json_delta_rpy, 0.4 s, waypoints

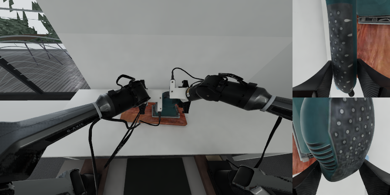R 344 -150 180, 54 0 -84, 84 -7 54, 61. L 346 61 188, 64 -7 -76, -77 -1 -64, 37. Camera 32 55 526, 68 -3 -73, -2 -100 2

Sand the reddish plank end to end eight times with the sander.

{"right": {"position": {"x": -5.6, "y": -43.6, "z": -0.2}, "rotation": {"roll": 1.7, "pitch": 0.2, "yaw": 1.3}, "grip": 0.26}, "left": {"position": {"x": 5.0, "y": -31.7, "z": 4.0}, "rotation": {"roll": 4.6, "pitch": -1.3, "yaw": 2.2}, "grip": 0.00}}
